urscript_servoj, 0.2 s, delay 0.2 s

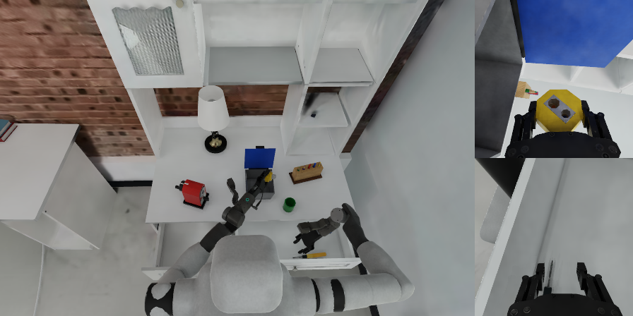R joints 20 68 -44 -87 18 -12 79, 254 -280 -53, -27 61 -75, 96 26 -13, 43. L joints -20 6 45 -93 -116 -11 12, 525 -138 148, 78 -63 -4, 13 10 99, 54. Camera -96 25 1195, 57 -2 -82, -2 -100 1
servoj([0.3438, 1.1886, -0.7690, -1.5185, 0.3084, -0.2052, 1.3836]) # right
rq_move(103) # right
servoj([-0.3472, 0.1036, 0.7892, -1.6159, -2.0240, -0.1924, 0.2153]) # left
rq_move(65) # left

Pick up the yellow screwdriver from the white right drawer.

servoj([0.6147, 1.2261, -1.1102, -1.3803, 0.3393, -0.3432, 1.3900]) # right
rq_move(99) # right
rq_move(207) # left
